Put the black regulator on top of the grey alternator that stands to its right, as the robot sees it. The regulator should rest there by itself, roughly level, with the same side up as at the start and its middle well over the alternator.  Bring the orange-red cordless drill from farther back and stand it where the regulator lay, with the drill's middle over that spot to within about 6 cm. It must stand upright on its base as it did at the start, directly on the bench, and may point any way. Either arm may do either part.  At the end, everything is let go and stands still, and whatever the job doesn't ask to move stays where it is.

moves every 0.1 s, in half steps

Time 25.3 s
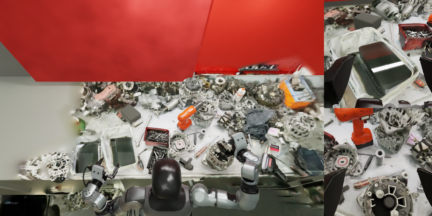C558 R580703333469558576593501537082e589700268 L442729314534530589594495466082e440747257

R485518498498494499500
R470538495495486495500
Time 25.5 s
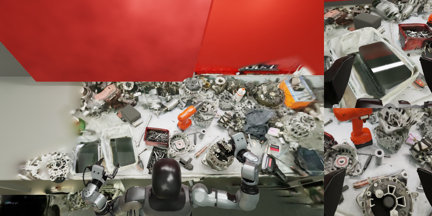C558 R580704333470558576593501536082e589700268 L442729314534530589594495466082e440747257

R442566490490474492491
R425584488485466491491
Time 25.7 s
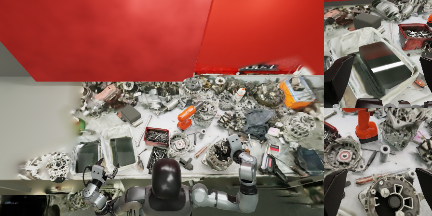C558 R577709333467560573591499542078e589701266 L442729314534530589594495466082e440747257

R412598486483462492489
R405606485483458490493
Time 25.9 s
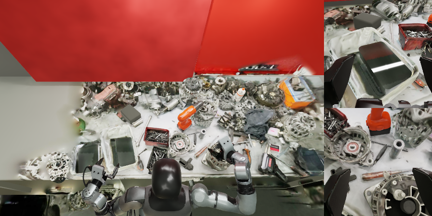C558 R568719331461566564584498554069e589703265 L442729314534530589594495466082e440747257

R404608481483458490491
R406608479485460491494
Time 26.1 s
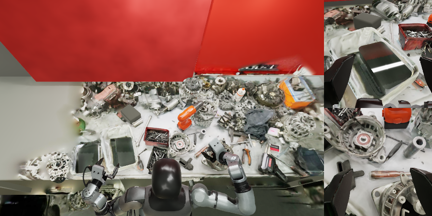C558 R562726331457570557579498562065e589703265 L442729314534530589594495466082e440747257

R409610474486464493494
R409608468488466495500
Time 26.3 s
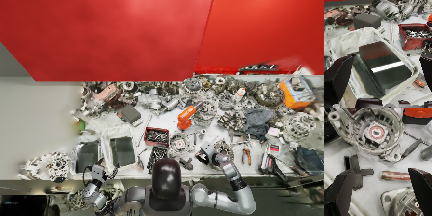C558 R553738328453574548569498572060e589703267 L442729314534530589594495466082e440747257

R416602464491470496500
R424596460494474500500
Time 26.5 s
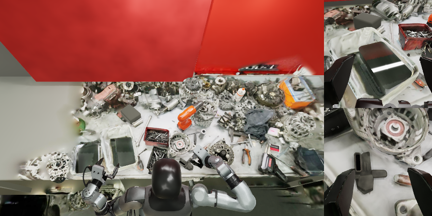C558 R546748325450577541562499578059e589702269 L442729314534530589594495466082e440747257

R439578464496480501500
R451562471498484500500
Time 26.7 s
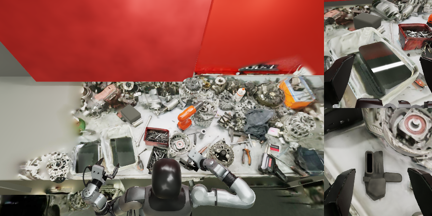C558 R542753323448577537558500581059e589701272 L442729314534530589594495466082e440747257

R471532483500492500500
R485514491
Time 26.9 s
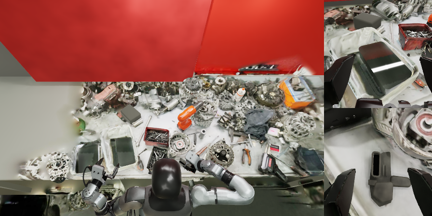C558 R539757321448578535555500583059e589700275 L442729314534530589594495466082e440747257

R495502495
R497502497
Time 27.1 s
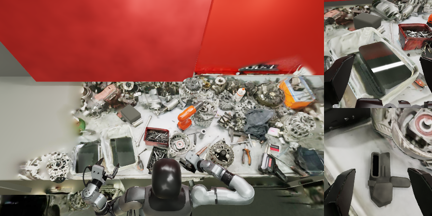C558 R539757321448577536556499583059e589700275 L442729314534530589594495466082e440747257

R497502495
R497502497
